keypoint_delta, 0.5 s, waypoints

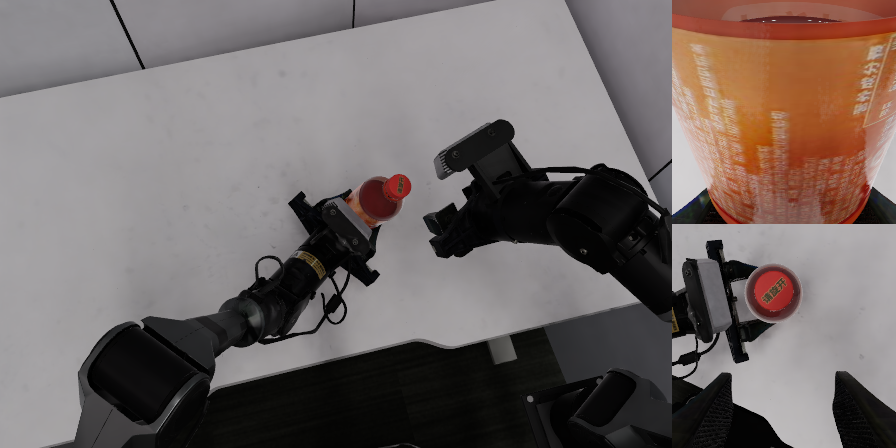R 133 655 273, -37 85 38, 80 8 59, 52. L 35 866 356, 52 41 75, 68 33 -65, 57. Camera 954, 0 93 36, 100 0 0

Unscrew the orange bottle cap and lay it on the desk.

R465505536515514482515511483 L506522505477468532532494477
